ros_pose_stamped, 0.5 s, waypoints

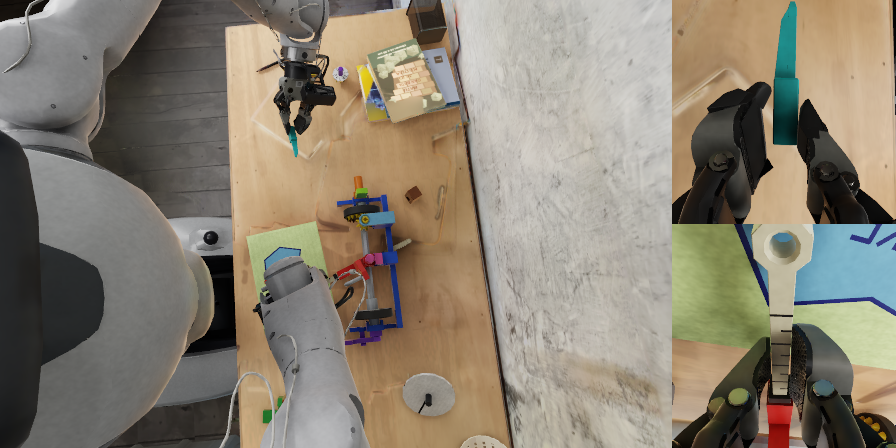R 273 11 21, 12 4 -99, -36 93 0, 11. L 251 373 65, -19 -81 -56, -91 -6 40, 15. Camera 310 -26 949, 2 19 -98, 99 -10 0
right_pose: {position: {x: 0.2733, y: 0.0113, z: 0.0206}, orientation: {x: -0.184, y: 0.981, z: 0.011, w: 0.064}}
right_gripper: {position: 0.0113}
left_pose: {position: {x: 0.2513, y: 0.3727, z: 0.0646}, orientation: {x: 0.701, y: -0.535, z: 0.190, w: 0.431}}
left_gripper: {position: 0.0148}

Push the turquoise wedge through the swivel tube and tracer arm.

right_pose: {position: {x: 0.2779, y: 0.0005, z: 0.0209}, orientation: {x: -0.221, y: 0.973, z: 0.012, w: 0.063}}
right_gripper: {position: 0.0000}
left_pose: {position: {x: 0.2700, y: 0.3256, z: 0.0617}, orientation: {x: 0.708, y: -0.532, z: 0.177, w: 0.430}}
left_gripper: {position: 0.0000}
